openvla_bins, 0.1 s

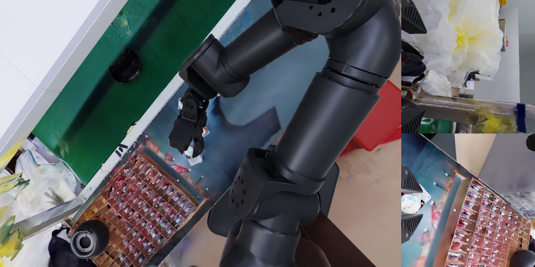R -38 58 759, -7 63 78, -94 -30 16, 34. L -429 555 709, -80 -46 38, 47 -88 -8, 108. Camera 853, -17 2 -99

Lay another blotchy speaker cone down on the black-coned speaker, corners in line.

131 128 128 128 128 128 0 128 128 128 128 128 128 255
